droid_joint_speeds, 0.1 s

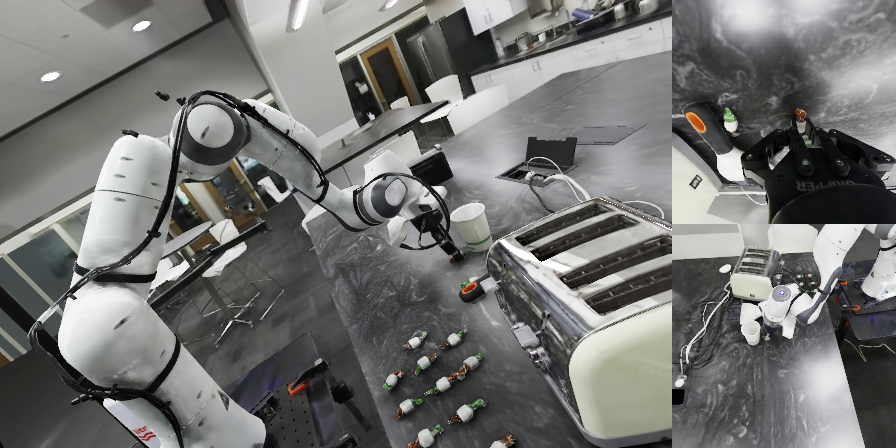R joints 27 46 -10 -105 -8 159 50, 649 184 17, 20 -11 -97, 39 92 -2, 21. Camera 309 -533 512, 13 94 -31, 84 -27 -47

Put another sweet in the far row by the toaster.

[0.02, -0.44, -0.03, -0.36, -0.04, -0.07, -0.03, 1.00]
